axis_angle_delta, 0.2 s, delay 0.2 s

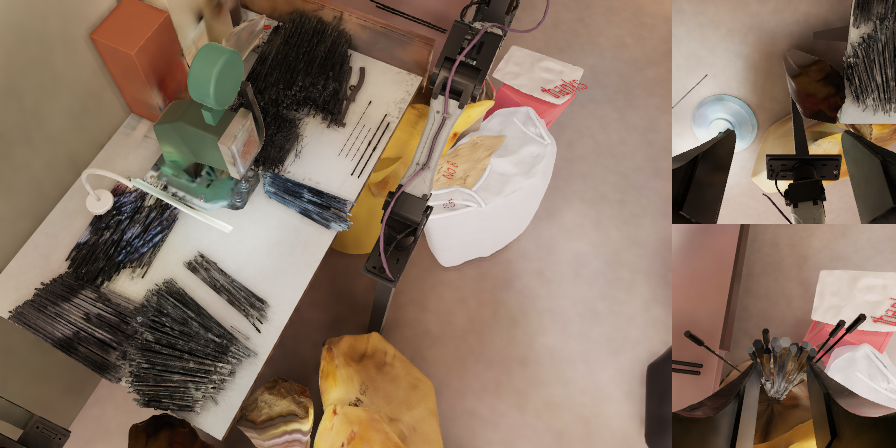R 31 -936 73, 12 -88 -46, -99 -10 -7, 38. L 272 355 321, 47 0 -88, 0 -100 0, 87. Camera -101 194 1121, 19 -39 -90, -89 -45 0

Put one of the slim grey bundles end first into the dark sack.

right position: 0.4 -1.0 -5.3; rotation: -0.54 -0.58 -0.61 2.1; gripper: 0.0
left position: 0.0 0.0 0.0
